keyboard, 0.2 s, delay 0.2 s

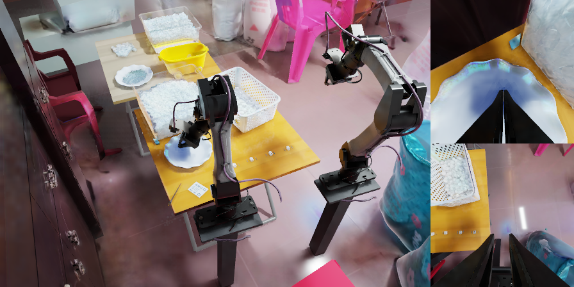R 419 732 1015, -17 87 45, 94 1 34, 23. L -142 966 919, -63 77 3, 10 4 99, 1. Camera 991, 0 72 69, 100 1 0

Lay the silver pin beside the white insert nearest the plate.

L> x1
